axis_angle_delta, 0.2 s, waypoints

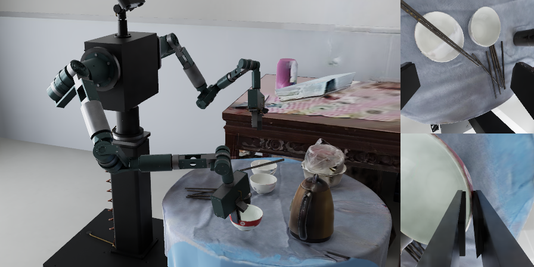R 583 -324 108, 10 28 -96, -33 -90 -29, 5. L 506 281 239, 17 -45 -88, -5 -89 45, 80. Camera 943 -1677 929, -32 88 -34, 94 34 0

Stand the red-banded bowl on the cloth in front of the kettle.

right position: -1.6 -2.6 -2.7; rotation: -0.78 0.56 0.26 1.1; gripper: 0.0
left position: 0.0 0.0 0.0
